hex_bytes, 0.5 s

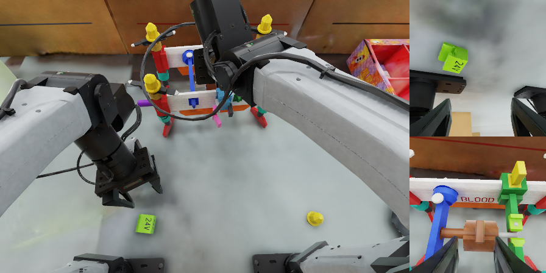R 22 353 359, -9 67 73, 99 0 13, 37. L -127 434 74, 26 89 -38, 90 -8 43, 61. Camera 553, 0 90 43, 100 0 0

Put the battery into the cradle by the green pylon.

79B8F66A588F6504F46A07A380D8F1A07800B7B5EB
